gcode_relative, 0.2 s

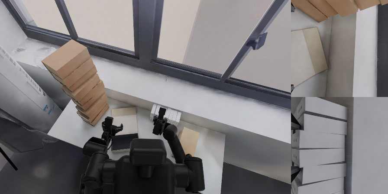R 447 -112 135, 64 -16 -75, -25 -97 0, 63. L 359 235 221, 81 -9 -58, -13 -99 -4, 107. Camera -84 15 1325, 52 0 -85, 5 -100 3

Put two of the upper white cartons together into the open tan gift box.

T1 G91 G1 X0.1 Y0.7 Z0.2 A0.1 B0.1 C0.1 S42.1
